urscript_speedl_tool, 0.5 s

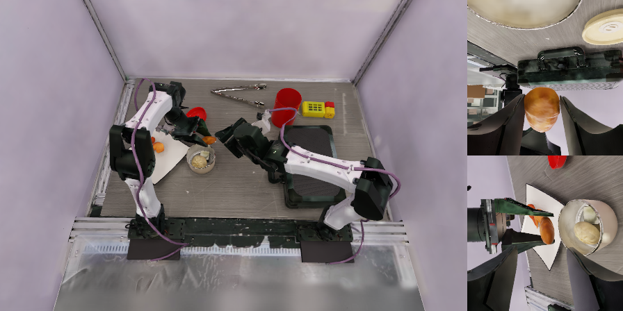R -21 760 466, -43 50 76, 57 80 -20, 50. L -95 821 496, 45 88 -16, 33 1 94, 34. Camera 981, 1 88 47, 100 -1 0

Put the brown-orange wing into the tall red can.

speedl(in_tool([0.001, -0.001, 0.006, 0.12, -0.01, 0.08]), a=5) # right
rq_move(110) # right
speedl(in_tool([-0.002, -0.001, -0.001, 0.00, -0.01, 0.00]), a=5) # left
rq_move(215) # left
